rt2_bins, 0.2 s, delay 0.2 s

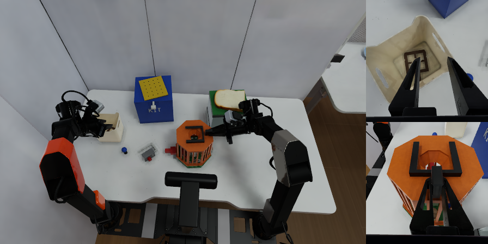R 296 -76 186, -11 96 -27, 99 11 0, 12. L 337 359 147, 61 -35 -72, -50 -87 0, 35. Camera -150 5 933, 55 3 -84, 6 -100 0

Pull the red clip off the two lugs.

0 128 128 128 128 128 128 255 122 107 125 128 128 106 158
